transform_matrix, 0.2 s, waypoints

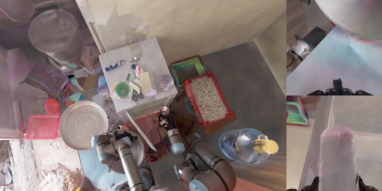R 439 -89 452, 95 -7 -31, 3 99 -13, 64. L 312 182 387, -19 -84 -51, 84 13 -52, 1. Camera 266 142 1705, 25 -9 -96, -31 -95 0
right matrix: -0.319 0.034 0.947 0.439 -0.112 0.991 -0.073 -0.089 -0.941 -0.130 -0.313 0.452; gripper: 0.064
left matrix: -0.502 0.844 -0.186 0.312 0.528 0.129 -0.839 0.182 -0.685 -0.520 -0.511 0.387; gripper: 0.001

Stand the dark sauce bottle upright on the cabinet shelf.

right matrix: -0.322 -0.037 0.946 0.448 -0.114 0.993 0.000 -0.067 -0.940 -0.108 -0.324 0.446; gripper: 0.025
